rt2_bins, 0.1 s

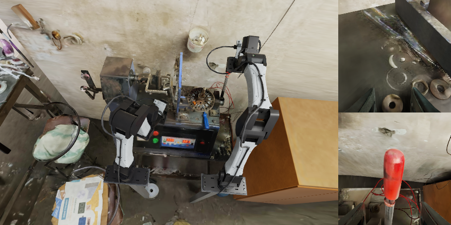R 521 -244 570, 62 0 -78, 0 -100 0, 54. L 377 92 337, 81 -32 -48, -37 -93 -1, 36. Camera -150 33 1266, 48 2 -88, 8 -100 2

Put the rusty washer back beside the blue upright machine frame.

0 128 128 128 128 128 128 111 126 129 126 128 130 128 176
